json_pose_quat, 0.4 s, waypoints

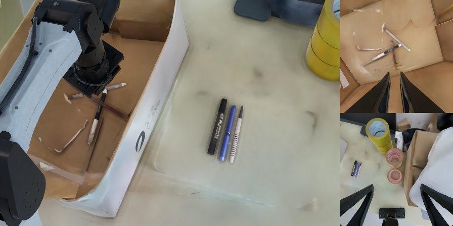R 274 -352 310, 50 1 -87, 0 -100 -1, 98. L 388 239 143, 11 12 -99, 83 -56 2, 22. Camera 0 -1 855, 41 12 -90, 5 -99 -11
{"right": {"position": [0.274, -0.352, 0.310], "rotation": [0.003, -0.966, 0.002, -0.257], "gripper": 0.098}, "left": {"position": [0.388, 0.239, 0.143], "rotation": [0.028, -0.879, -0.470, -0.075], "gripper": 0.022}}

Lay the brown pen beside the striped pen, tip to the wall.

{"left": {"position": [0.395, 0.252, 0.093], "rotation": [0.073, -0.851, -0.516, -0.068], "gripper": 0.021}}
